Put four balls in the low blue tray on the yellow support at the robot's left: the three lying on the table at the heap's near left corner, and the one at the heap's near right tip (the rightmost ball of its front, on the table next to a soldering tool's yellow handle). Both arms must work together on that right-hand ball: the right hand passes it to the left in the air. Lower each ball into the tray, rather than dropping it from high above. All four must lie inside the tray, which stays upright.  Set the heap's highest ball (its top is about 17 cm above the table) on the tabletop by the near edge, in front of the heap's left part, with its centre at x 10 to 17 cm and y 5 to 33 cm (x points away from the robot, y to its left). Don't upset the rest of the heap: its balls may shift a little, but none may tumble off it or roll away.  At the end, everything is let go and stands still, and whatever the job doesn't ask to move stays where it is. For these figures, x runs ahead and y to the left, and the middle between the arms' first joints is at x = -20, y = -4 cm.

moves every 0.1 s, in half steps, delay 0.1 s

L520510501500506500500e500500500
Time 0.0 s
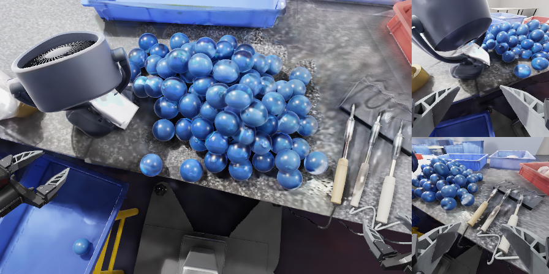C574 R600664247480558579597504522079e556640146 L403663282542558569585500448079e411637167

L571532503498520500500e500502502
L634556500496536503500e503504504
L678560489498546500500e503506506
L693550476500548498500e503506506
L669534470501544496500e503504504
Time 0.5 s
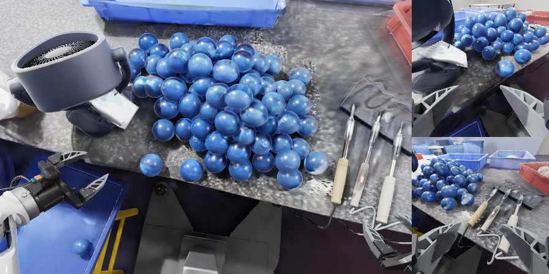C574 R600664247480558579597504522079e556640146 L430674281557560556570500428079e411637168

L615516474501530496500e501504504
L549504488502512498500e500502502
L512498498
hold
hold
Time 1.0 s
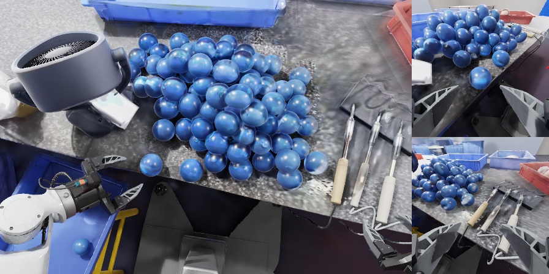C574 R600664247480558579597504522079e556640146 L449677277567559546557500418079e412638169

hold
L509506505
L518514509
L520516513
L520518513
L518518513
L518518513
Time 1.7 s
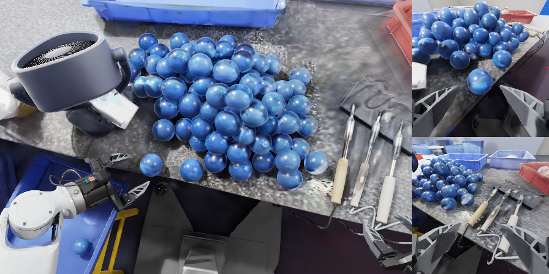C574 R600664247480558579597504522079e556640146 L453680280567559546556500417079e412640170

L518518513
L518518513
L518518513
L518518513
L520518513
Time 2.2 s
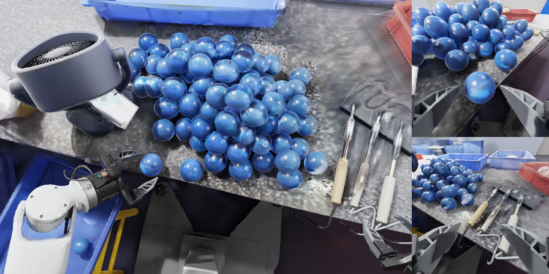C574 R600664247480558579597504522079e556640146 L458684283567559546556500417079e413643174

L520518513
L511512508498500500473
L503506504498500500473
L498502502500500500485
L498502500500500500489
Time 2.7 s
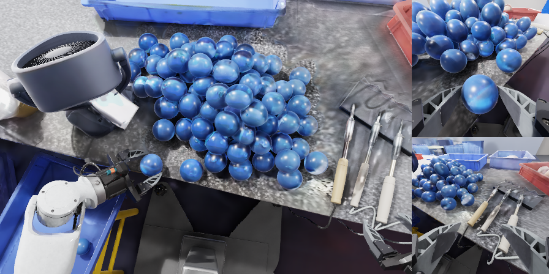C574 R600664247480558579597504522079e556640146 L461686285567559546556500417063e414644176

L498502500500500500489
L498502500500500500489
L480476487501500496490
L460450474503500493490
L437436459507498493490
L426434451509498493490
